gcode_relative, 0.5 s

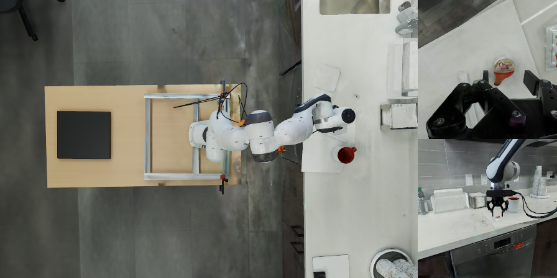R 583 107 43, 0 0 -100, 49 87 0, 58. Camera -43 43 2008, 0 -3 -100, 100 2 0

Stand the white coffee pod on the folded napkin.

G91 G1 X-0.1 Y0.1 Z-13.9 A-0.3 B-0.1 C-0.1 S18.5
